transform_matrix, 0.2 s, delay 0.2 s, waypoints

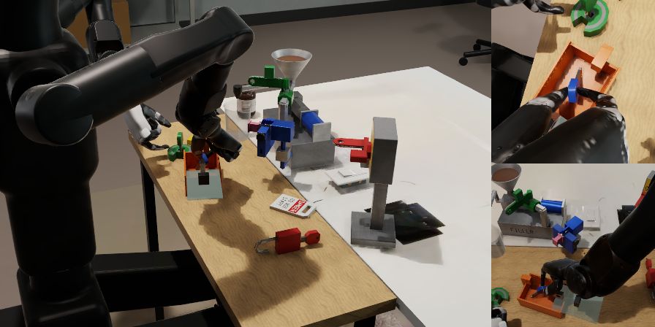R 356 109 65, -22 45 -86, 97 22 -13, 10, tips 14 93 167, 13 122 186, 6 91 124, -9 97 116, -31 110 118. L 314 243 70, 88 4 -47, -36 -61 -71, 46, tips -13 89 164, -13 155 170, -3 111 116, 11 112 111, 34 113 109. Camera -107 -1126 768, 37 79 -48, 91 -42 0
right matrix: -0.132 0.965 -0.225 0.356 0.862 0.223 0.454 0.109 0.489 -0.134 -0.862 0.065; gripper: 0.010; thumb: 0.014 0.093 0.167; index: 0.013 0.122 0.186; middle: 0.006 0.091 0.124; ring: -0.009 0.097 0.116; little: -0.031 0.110 0.118
left matrix: 0.316 -0.356 0.879 0.314 -0.790 -0.611 0.036 0.243 0.525 -0.707 -0.475 0.070; gripper: 0.046; thumb: -0.013 0.089 0.164; index: -0.013 0.155 0.170; middle: -0.003 0.111 0.116; ring: 0.011 0.112 0.111; little: 0.034 0.113 0.109

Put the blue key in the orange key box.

right matrix: -0.137 0.966 -0.218 0.358 0.860 0.225 0.457 0.108 0.491 -0.125 -0.862 0.061; gripper: 0.030; thumb: 0.014 0.089 0.169; index: 0.014 0.129 0.188
left matrix: 0.316 -0.350 0.882 0.316 -0.785 -0.618 0.036 0.244 0.533 -0.704 -0.470 0.071; gripper: 0.052; thumb: -0.013 0.090 0.164; index: -0.013 0.154 0.170
